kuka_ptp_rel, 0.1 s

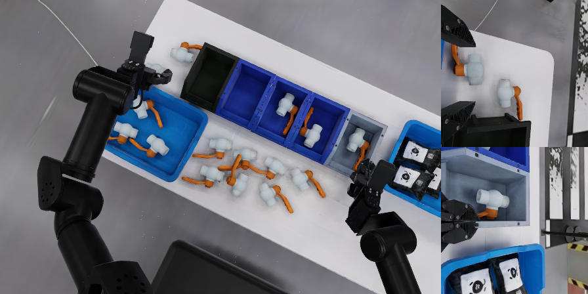R joints -41 -37 59 -86 -80 24 -44, 593 -172 65, 71 1 -71, 1 -100 0, 3. L joints -36 50 -19 -68 52 61 2, 566 525 102, 53 8 -84, 12 -99 -2, 88. Camera 210 125 1410, 17 8 -98, 45 -89 0

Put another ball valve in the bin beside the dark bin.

R: GRIP(0.0)
L: PTP_REL {A1 -0.23, A2 -0.03, A3 -0.47, A4 0.77, A5 -0.47, A6 -0.60, A7 -0.74}
L: GRIP(89.3)
